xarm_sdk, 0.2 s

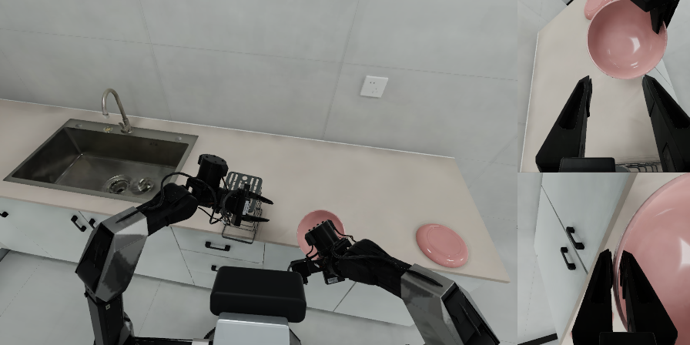R 257 -180 144, 46 2 -89, 85 27 45, 6. L 306 -9 297, 4 -94 -35, -79 18 -59, 40. Camera -94 -4 876, 68 3 -74, 7 -100 2
right.set_servo_cartesian([256.5, -180.1, 144.1, 153.2, 6.3, 104.6])
right.set_gripper_position(51)
left.set_servo_cartesian([305.8, -9.1, 297.5, -120.5, -46.7, -154.1])
left.set_gripper_position(361)

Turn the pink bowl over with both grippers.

right.set_servo_cartesian([243.3, -172.0, 157.9, 154.2, 13.4, 115.8])
right.set_gripper_position(0)
left.set_servo_cartesian([316.9, -41.0, 281.7, -120.4, -46.6, -154.4])
left.set_gripper_position(363)
